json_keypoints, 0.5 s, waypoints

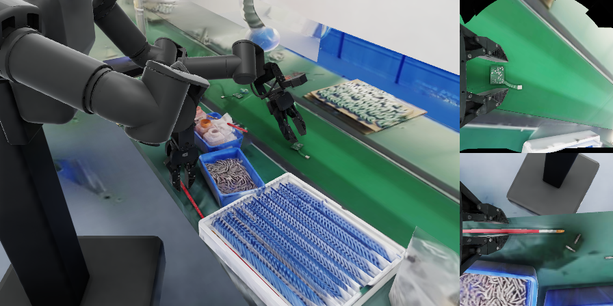R 270 8 24, -4 9 -99, 88 48 0, 23. L 631 249 40, 50 -36 -79, -58 -81 0, 57. Camera 415 -842 736, -1 82 -58, 100 2 1
{"right": {"points": [275.6, -3.3, 142.9, 251.1, -2.9, 23.4, 289.2, 18.0, 23.6]}, "left": {"points": [570.7, 292.9, 134.6, 608.5, 218.0, 40.5, 653.5, 281.0, 40.2]}}

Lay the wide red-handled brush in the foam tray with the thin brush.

{"right": {"points": [275.0, -3.6, 133.8, 260.0, 3.9, 14.5, 277.6, 13.4, 14.6]}, "left": {"points": [570.6, 293.4, 134.5, 608.5, 218.1, 40.6, 653.5, 281.2, 40.2]}}
